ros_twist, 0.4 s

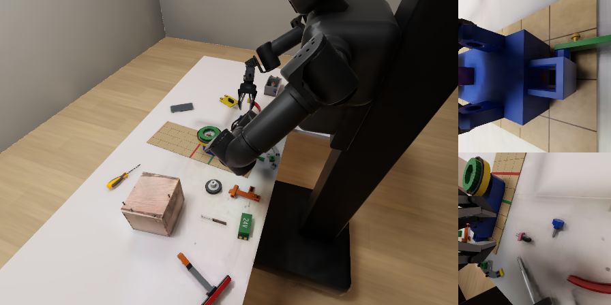R 280 -221 134, -6 48 -87, -97 -25 -7, 42. L 309 -5 39, 50 -6 -87, 12 99 0, 80. Camera 57 743 851, 21 -65 -73, -95 -31 0

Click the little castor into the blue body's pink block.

right_twist: {linear: {x: -0.036, y: -0.059, z: -0.040}, angular: {x: 0.08, y: 0.15, z: -0.57}}
right_gripper: {position: 0.041}
left_twist: {linear: {x: 0.000, y: 0.000, z: 0.000}, angular: {x: 0.00, y: 0.00, z: 0.00}}
left_gripper: {position: 0.039}
